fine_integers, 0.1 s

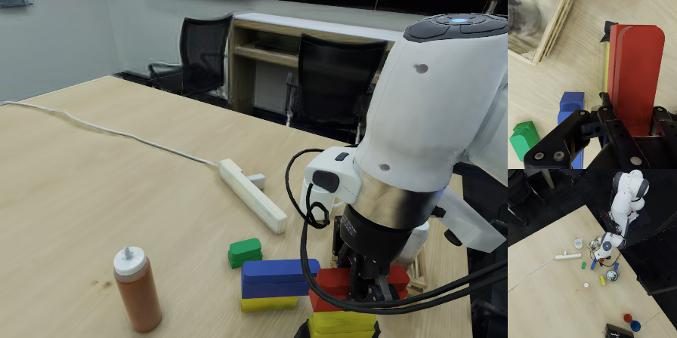R 388 326 114, 1 0 -100, -70 72 0, 32. Camera 356 611 485, 49 -67 -57, -78 -62 5
38754,32582,11375,-11830,29034,-37,3189

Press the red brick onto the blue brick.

43342,33521,12592,-11862,29106,-29,4
